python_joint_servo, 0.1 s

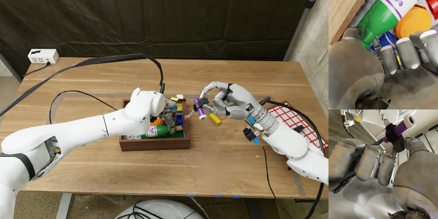R joints -25 -77 -68 -99 41 63 3, 426 -121 381, -24 97 -5, -95 -25 -19, 12, tips -59 -154 224, -57 -175 225, -31 -147 129, -10 -149 125, 9 -156 118. L joints -3 25 81 -97 21 49 -45, 521 -44 84, -36 2 -93, 93 -1 -36, 18, tips -49 151 216, -49 180 218, -20 149 122, 1 151 118, 20 157 110. Camera 26 -13 889, 59 0 -80, -1 -100 0
right.servo_j([-0.437, -1.350, -1.183, -1.726, 0.713, 1.105, 0.048])
right.gripper.move(0.012)
right.move_thumb(-0.059, -0.154, 0.224)
right.move_index(-0.057, -0.175, 0.225)
right.move_middle(-0.031, -0.147, 0.129)
right.move_ring(-0.010, -0.149, 0.125)
right.move_little(0.009, -0.156, 0.118)
left.servo_j([-0.050, 0.434, 1.422, -1.696, 0.374, 0.858, -0.794])
left.gripper.move(0.018)
left.move_thumb(-0.049, 0.151, 0.216)
left.move_index(-0.049, 0.180, 0.218)
left.move_middle(-0.020, 0.149, 0.122)
left.move_ring(0.001, 0.151, 0.118)
left.move_little(0.020, 0.157, 0.110)

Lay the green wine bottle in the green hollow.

right.gripper.move(0.000)
right.move_middle(-0.031, -0.147, 0.130)
right.move_little(0.009, -0.156, 0.117)
left.servo_j([-0.044, 0.432, 1.423, -1.689, 0.374, 0.852, -0.784])
left.gripper.move(0.000)
left.move_thumb(-0.049, 0.150, 0.216)
left.move_middle(-0.020, 0.150, 0.122)
